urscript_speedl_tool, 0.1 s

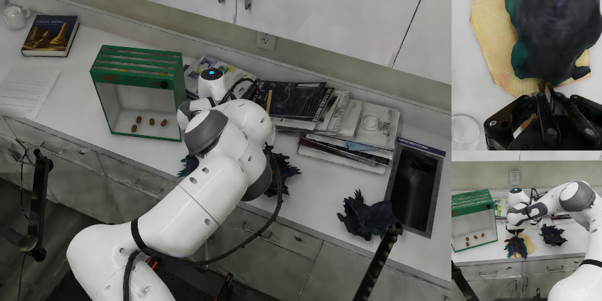R -44 1205 921, 0 100 -2, -92 1 38, 9. Camera 1227, 0 80 60, 100 0 0

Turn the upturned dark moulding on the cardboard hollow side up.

speedl(in_tool([0.025, 0.001, 0.000, -0.02, 0.02, 0.03]), a=5)
rq_move(238)
